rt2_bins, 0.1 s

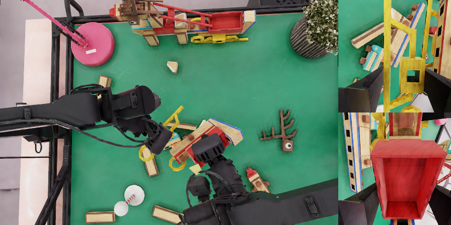R -36 -35 189, 59 30 -75, 66 36 66, 52. L -10 90 152, -31 -51 -80, -48 -64 60, 45. Camera 13 -20 822, 5 13 -99, 0 -99 -13

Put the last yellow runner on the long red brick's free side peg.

0 129 126 121 126 128 129 134 132 116 131 120 133 127 161
